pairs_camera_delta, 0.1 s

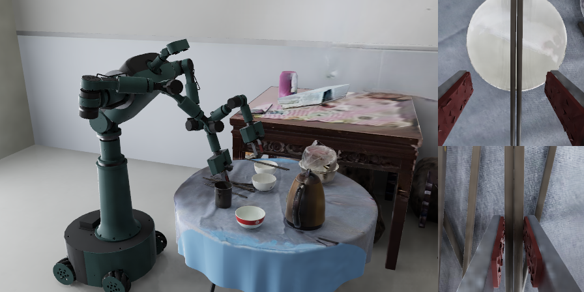R 36 173 1981, 30 94 18, -45 31 -84, 12. L 206 27 2132, 32 94 11, -57 28 -77, 51. Camera 880, 0 -94 -34

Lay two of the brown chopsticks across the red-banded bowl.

R: position x=+9 y=-18 z=-50 rotation rx=-0.2 ry=+1.5 rz=+0.1 grip=-12 | L: position x=+0 y=+0 z=+0 grip=+1
